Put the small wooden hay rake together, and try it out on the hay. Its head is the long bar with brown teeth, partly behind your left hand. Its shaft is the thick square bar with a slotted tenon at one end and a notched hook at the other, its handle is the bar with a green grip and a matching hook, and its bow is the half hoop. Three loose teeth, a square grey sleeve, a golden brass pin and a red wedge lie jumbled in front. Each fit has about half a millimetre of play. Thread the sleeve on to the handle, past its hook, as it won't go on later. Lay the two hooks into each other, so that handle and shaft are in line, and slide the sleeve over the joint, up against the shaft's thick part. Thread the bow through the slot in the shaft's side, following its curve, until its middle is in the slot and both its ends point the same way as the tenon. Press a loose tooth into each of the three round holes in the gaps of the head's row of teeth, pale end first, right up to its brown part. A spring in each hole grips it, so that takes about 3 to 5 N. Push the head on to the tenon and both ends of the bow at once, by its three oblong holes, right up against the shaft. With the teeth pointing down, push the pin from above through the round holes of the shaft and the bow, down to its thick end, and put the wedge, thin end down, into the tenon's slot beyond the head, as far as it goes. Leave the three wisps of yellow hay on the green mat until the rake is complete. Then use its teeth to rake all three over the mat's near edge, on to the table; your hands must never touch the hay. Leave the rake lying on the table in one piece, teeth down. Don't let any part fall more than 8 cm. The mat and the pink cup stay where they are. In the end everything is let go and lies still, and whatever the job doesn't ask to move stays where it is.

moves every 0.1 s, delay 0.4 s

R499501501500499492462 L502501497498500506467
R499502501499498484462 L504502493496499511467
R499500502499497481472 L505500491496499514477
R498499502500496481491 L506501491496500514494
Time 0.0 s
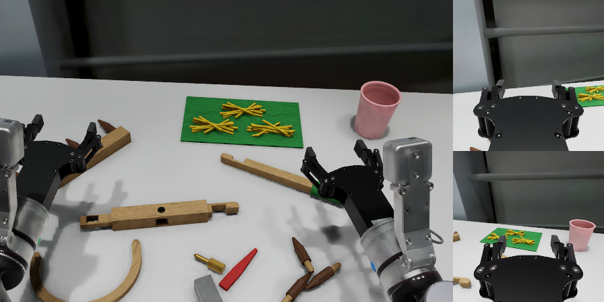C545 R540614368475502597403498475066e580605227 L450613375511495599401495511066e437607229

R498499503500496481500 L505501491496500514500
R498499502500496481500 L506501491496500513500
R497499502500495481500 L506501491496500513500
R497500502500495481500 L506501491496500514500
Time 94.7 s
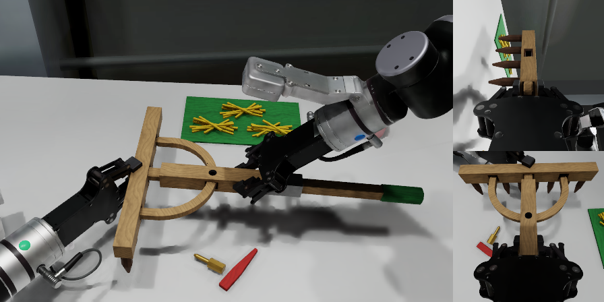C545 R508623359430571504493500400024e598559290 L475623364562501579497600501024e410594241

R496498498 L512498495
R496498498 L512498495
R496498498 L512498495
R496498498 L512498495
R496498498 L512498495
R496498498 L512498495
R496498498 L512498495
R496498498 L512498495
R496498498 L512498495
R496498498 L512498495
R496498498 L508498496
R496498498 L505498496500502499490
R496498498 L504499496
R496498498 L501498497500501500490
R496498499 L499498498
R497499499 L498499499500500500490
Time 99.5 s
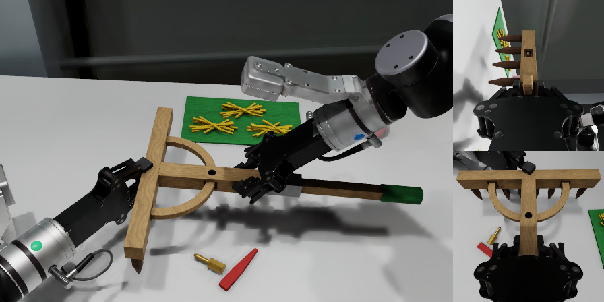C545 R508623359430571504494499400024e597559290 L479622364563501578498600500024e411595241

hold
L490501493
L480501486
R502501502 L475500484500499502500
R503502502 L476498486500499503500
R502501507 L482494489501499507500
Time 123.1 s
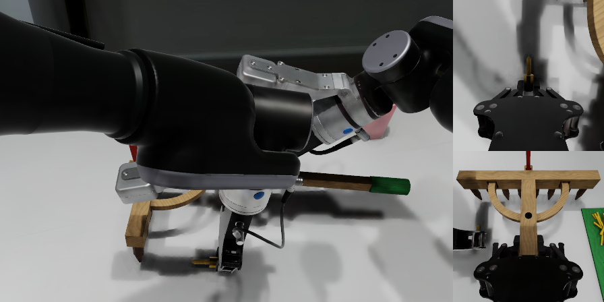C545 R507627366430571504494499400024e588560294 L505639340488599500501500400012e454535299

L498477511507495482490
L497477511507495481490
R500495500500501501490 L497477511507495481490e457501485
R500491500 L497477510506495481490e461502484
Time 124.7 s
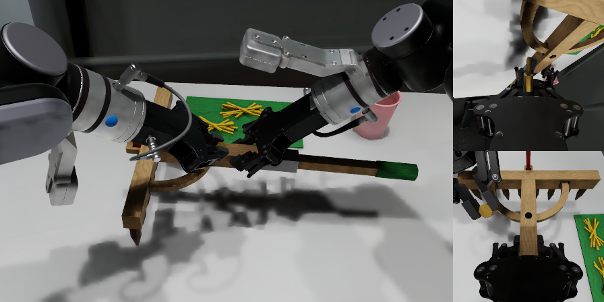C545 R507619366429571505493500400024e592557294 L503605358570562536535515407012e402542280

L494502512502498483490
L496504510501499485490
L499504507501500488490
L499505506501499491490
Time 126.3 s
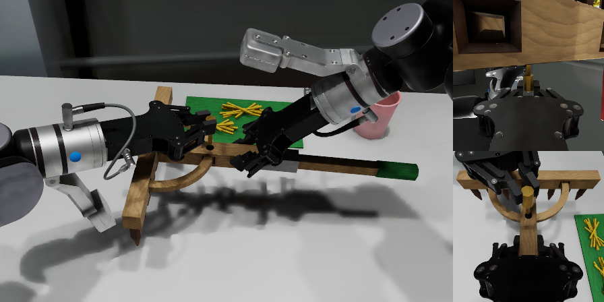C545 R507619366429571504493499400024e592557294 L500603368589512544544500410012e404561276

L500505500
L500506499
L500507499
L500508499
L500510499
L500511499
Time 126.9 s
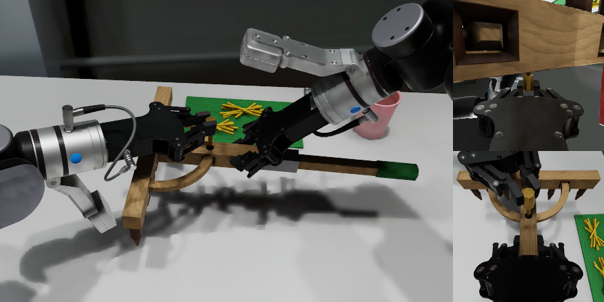C545 R507619366429571504493499400024e592557294 L500604368589512544544500410013e404561277

L500511499
L500510499
L500508499
L500508499
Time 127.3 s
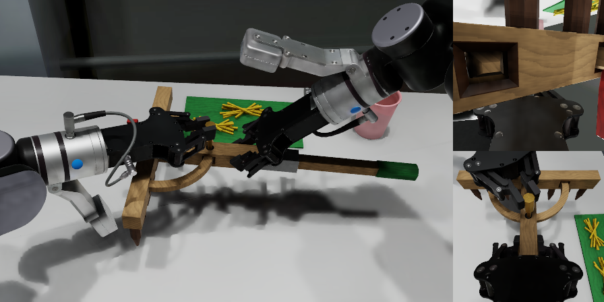C545 R507619366429571504493499400024e592557294 L500606368589512544544500410013e405562277

L500509499
L499507499
L499505499
L500503499
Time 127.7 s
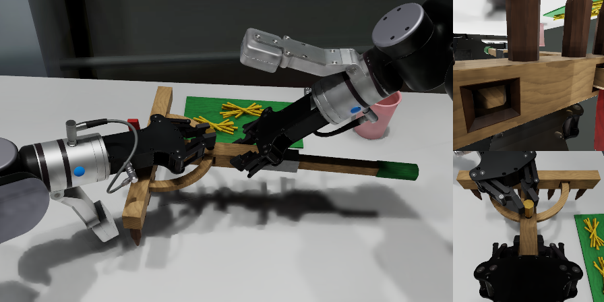C545 R507619366429571504493499400024e592557294 L500609368589512544544500410013e406564277

L500502500
L500502500
L500502499
L499502499
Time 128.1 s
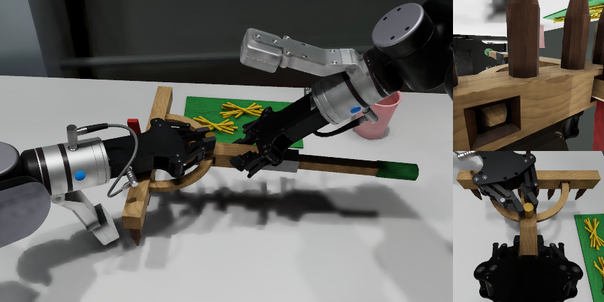C545 R507619366429571504493499400024e592557294 L500611368589512544544500410013e407564277

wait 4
L500501500500500500514
L500501500500500500511
L500500501500499500508
L500498501
hold
hold
L500491501
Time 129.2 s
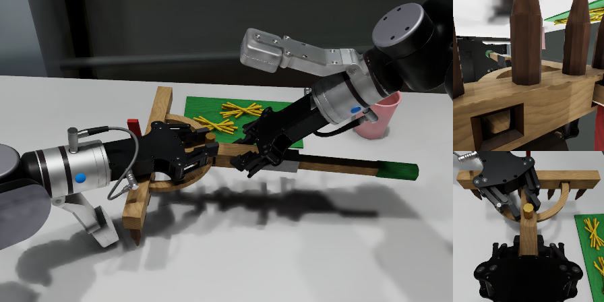C545 R507619366429571504493499400024e592557294 L500612368589512544544500410023e407564277

L500483501
L496478500
L493477498
L487478495
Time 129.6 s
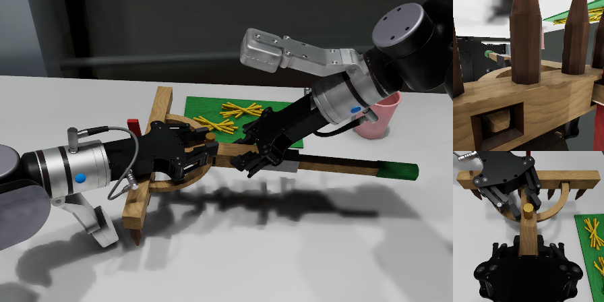C545 R507619366429571504493499400024e592557294 L500611368589513544544500410023e407564277

L483478493
R500499502500502499490 L479479492
R501498504499505498490 L479480491
R501497508498511497490 L478479491
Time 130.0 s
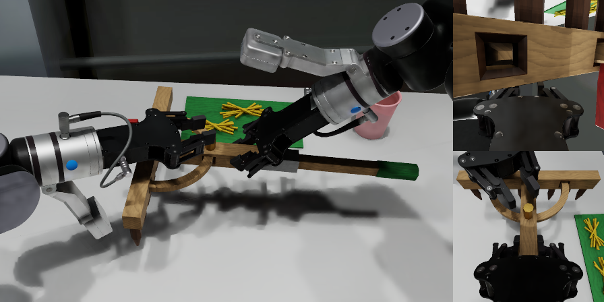C545 R507619366429571504493499400024e592557294 L498604366589513544544499410023e402560274

R502497512498516495490 L478479490
R501497512498517495490 L478479491
R500497510498517495490 L479480491
R501498510498518496490 L480480491
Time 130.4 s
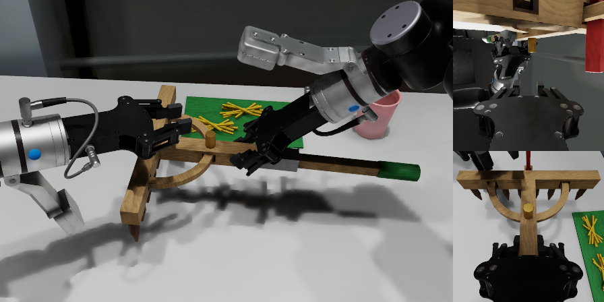C545 R507618368431572508487498401024e592556294 L491597363589513544544499410023e396556270

R500498511498518497490 L480480491
R499498511498517497490 L488486495
R499498510499518497490 L495493499
R499498511500518498490 L501498499
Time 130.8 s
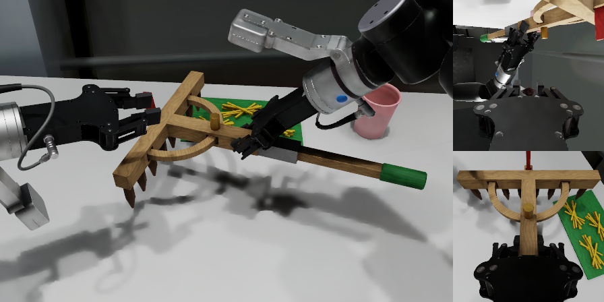C545 R509617374442578525458498409024e592558293 L481589358589513544544499410023e390552263

R499499510500518499490
R499500510500518499490 L500498500
R499501510500518500490
R498501511501518501490
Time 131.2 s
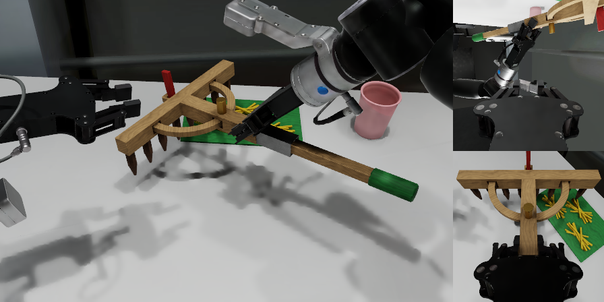C545 R510616379453581536438499421024e589561293 L478587357589513544545500411023e387550259

R499503511501519501490e478516495
R500505510502519501490e479513496
R501505512503518500490
R500507512503518501490
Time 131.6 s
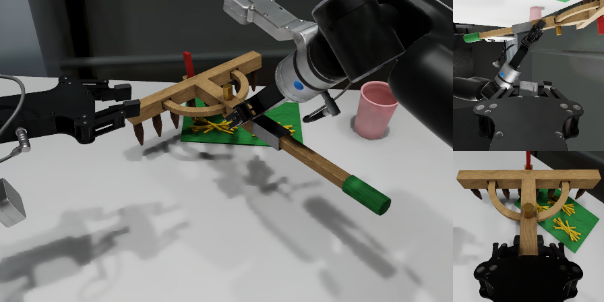C545 R511615385466581548419502441024e582569291 L478586357589513544545500410023e387550259

R500509511504518502490
R500510509504517502490
R501510508503514501490e488500500
R500508507503511501490e493496503
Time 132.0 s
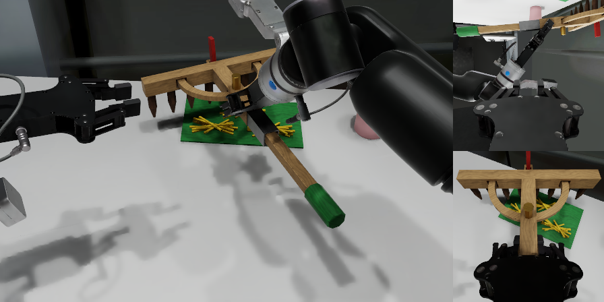C545 R511616390481578559406503465024e572575289 L478586357589512544545500410023e387550259

R503505507503509499490
R501504506503508500490
R499504505503507500490
R501504506503507500490
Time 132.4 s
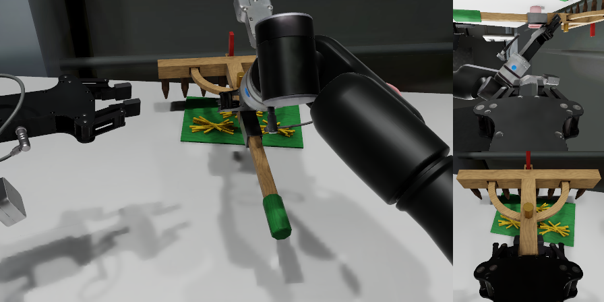C545 R511620394492575566401501488024e564578287 L478586357589512544545500410023e387550259

R501504504502506500490e496495503
R501502502501503500490e500495504
R501498502
R501498502
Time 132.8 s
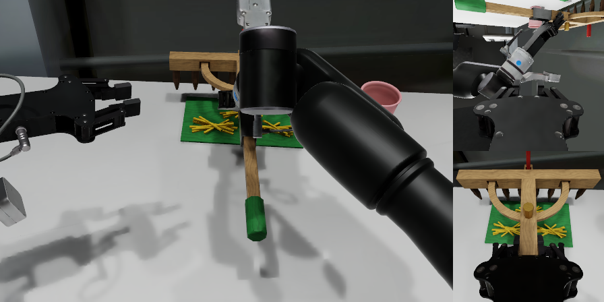C545 R512621397500572570400500500024e561577288 L478586357589512544545500410023e387550259

hold
hold
hold
hold
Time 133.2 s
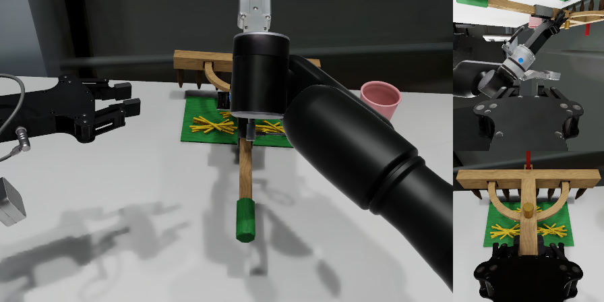C545 R512622398502571570400499504024e560576288 L478586357589512544545500410023e387550259

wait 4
R500507499
R499514499
R500519497
R500518495
R500512493
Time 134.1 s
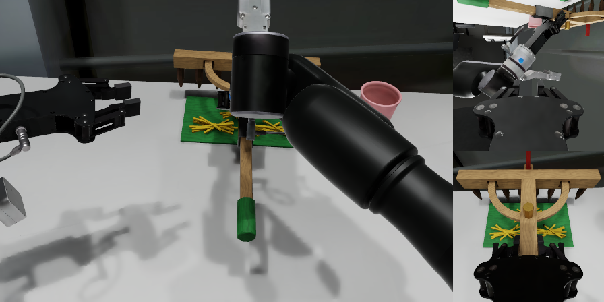C545 R512622398502571571400500503024e560576288 L478586357589512544545500410023e387550259

R499507490e509503499
R499504484e514506496
R500501480
R498502474
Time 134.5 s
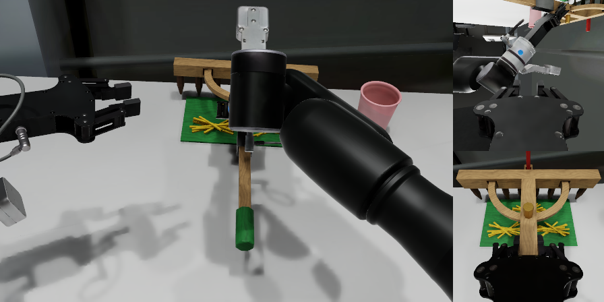C545 R512627397502571571400500503024e560577288 L478586357589512544545500410023e387550259

R498504469
R498504468
R498503468
R498503468
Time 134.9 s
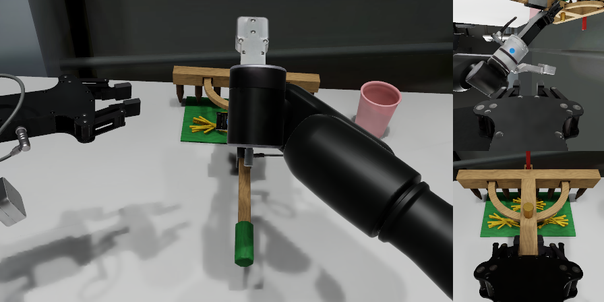C545 R512627391503570571400500504024e564580286 L478586357589512544545500410023e387550259

R499503468
R499504468e513512485
R498504467
R498505468
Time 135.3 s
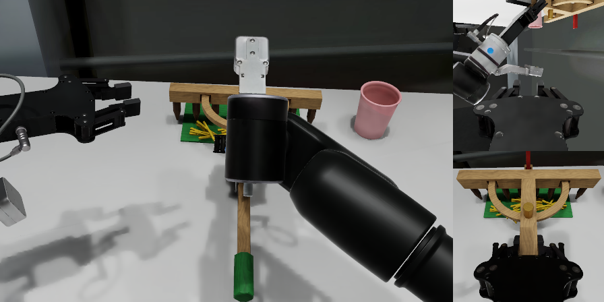C545 R511627380503570571400500504024e569586280 L478586357589512544545500410023e387550259

R498506469
R499505471
R499504472
R499503473e500513478
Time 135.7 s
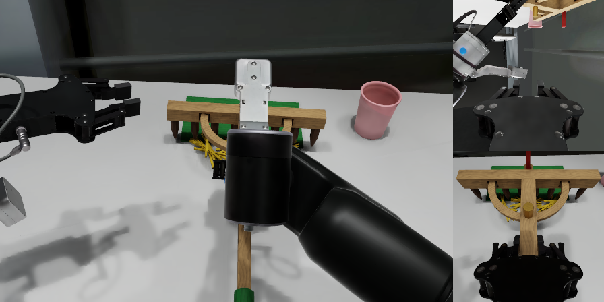C545 R511628368503570571400500504024e573591274 L478586357589512544545500410023e387550259

R499503473e499514476
R498503472
R498503472
R499500477
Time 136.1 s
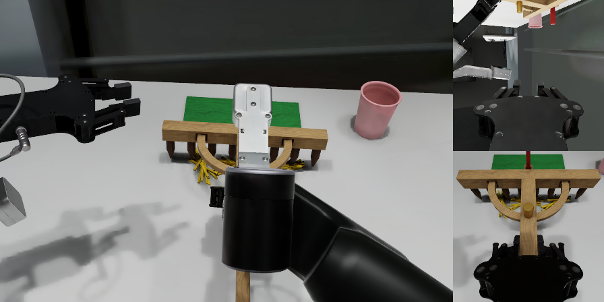C545 R511628357503570571400500503024e576595268 L478586357589512544545500410023e387550259

R500496482e489513473
R499491490501500501490
R500488495502501501490
R501492508503500500490e491503493
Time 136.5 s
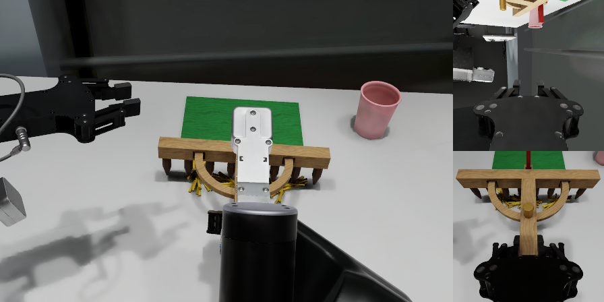C545 R510628347503570571400501503024e575599259 L478586357589512544545500410023e387550259

R500498517503500501490
R502505525503501500490
R503505531504501500490
R503507530503500499490
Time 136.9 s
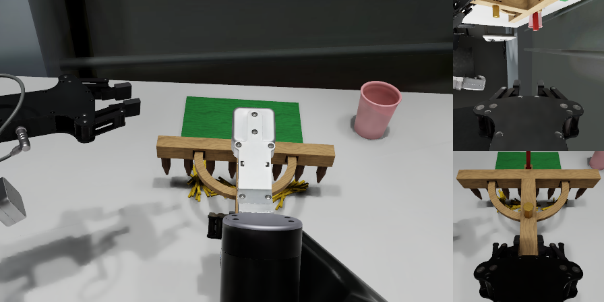C545 R510624345502568573400500503024e572602254 L478586357589512544545500410023e387550259

R504507526503500499490e495497508
R503505516e495499502
R501510508501501500490
R500513506
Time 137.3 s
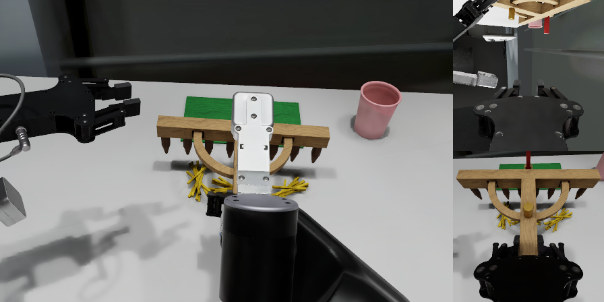C545 R510625355502564576400499503024e571601257 L478586357589512544545500410023e387550259

R500512505501500500490
R501510503
R501509501
R501509500
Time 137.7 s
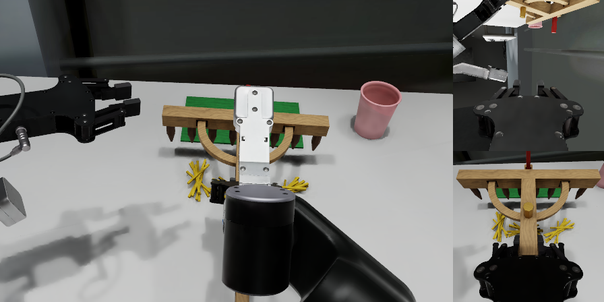C545 R511628362502562579400499503024e570600259 L478586357589512544545500410023e387550259

R501509500501500499490
R501509499
R500510498
R500508498
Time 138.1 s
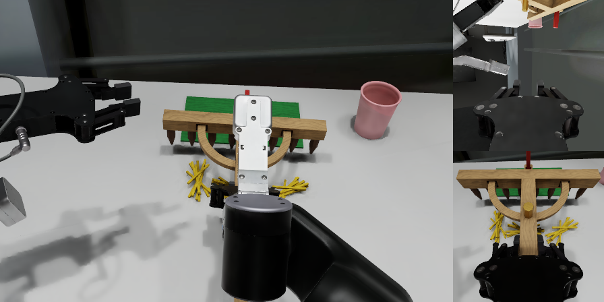C545 R511631363502561579400499503024e570600259 L478586357589512544545500410023e387550259

R501505498
R501503498
R500502498
R500502499
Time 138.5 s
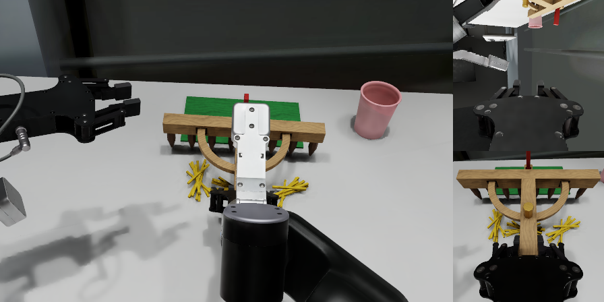C545 R511633363502560580400499503024e571600259 L478586357589512544545500410023e387550259

R500502499
R500502499
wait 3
R500501499500500500519
R500501499500500500519
R500501500499500500517
R500501499499500500505
hold
hold
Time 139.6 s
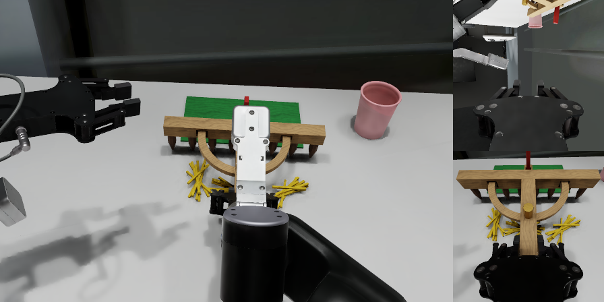C545 R511634363503560580400500504031e571600259 L478586357589512544545500410023e387550259

hold
R500488498
R500476497
R504470497
R509470498
R522472500
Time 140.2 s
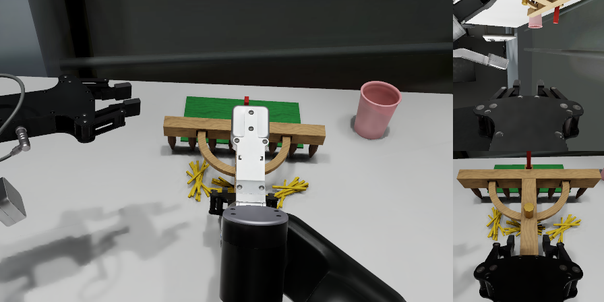C545 R511633363503560580400500504042e571600259 L478586357589512544545500410023e387550259

R532475501
R537479501
R535482501e515503487
R531486501e510504486
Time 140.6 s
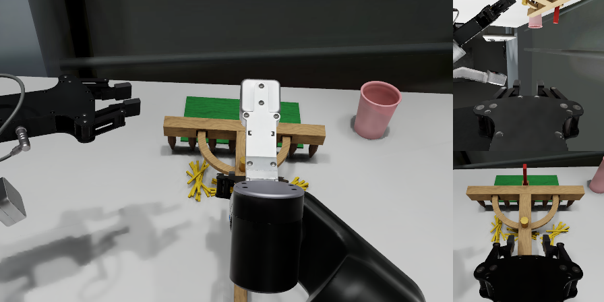C545 R515621361502561580400499503042e573600258 L478586357589512544545500410023e387550259

R531487501
R532486501
R529486502
R518491501
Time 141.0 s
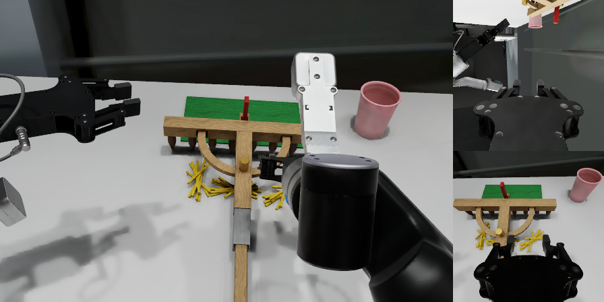C545 R527614362502560580400500503042e579600256 L478586357589512544545500410023e387550259

R514493501e504501494
R514494500e504501494
R515494500
R512495500
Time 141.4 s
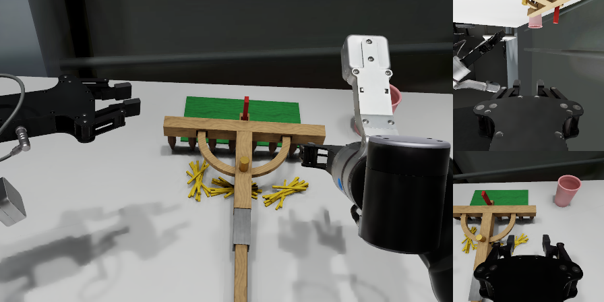C545 R538609362503560580400500504042e584600254 L478586357589512544545500410023e387550259

R509496500
R508497500
R507498500
R507498500
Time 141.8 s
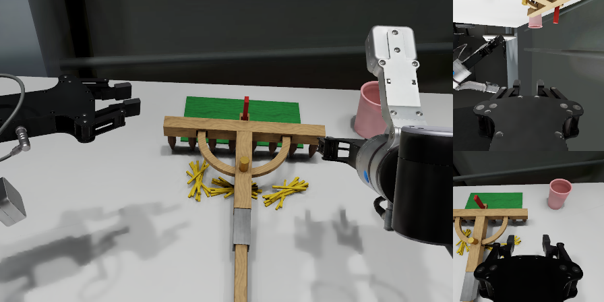C545 R544607363503560580400500504042e586599253 L478586357589512544545500410023e387550259

R507497500
R505498500e510496500
R502499500e508497500
hold
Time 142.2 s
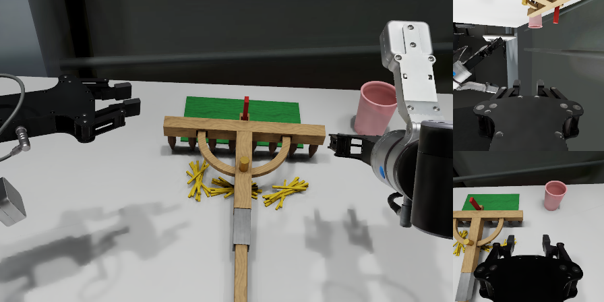C545 R547605363503560580400500504042e588599252 L478586357589512544545500410023e387550259

hold
hold
hold
hold
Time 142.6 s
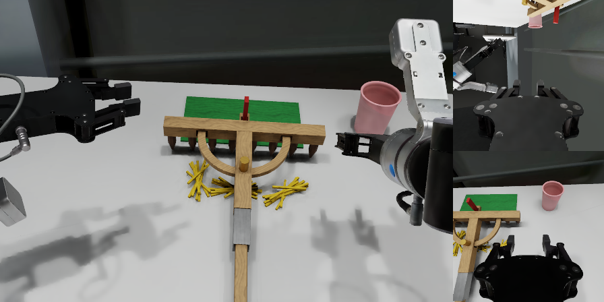C545 R548605363503560580400499504042e590598252 L478586357589512544545500410023e387550259

hold
hold
hold
hold
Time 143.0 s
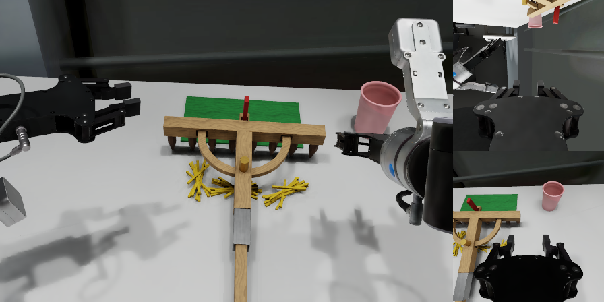C545 R548605363503560580400499504042e590598253 L478586357589512544545500410023e387550259

hold
hold
hold
hold
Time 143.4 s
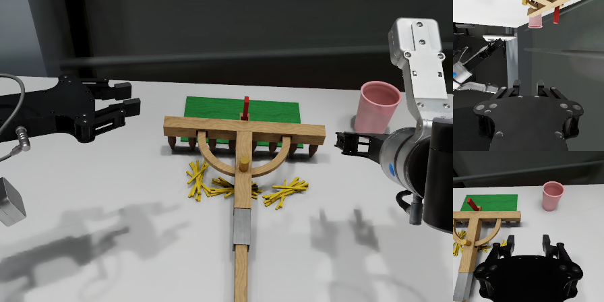C545 R548605363503560580400500504042e590598253 L478586357589512544545500410023e387550259

done
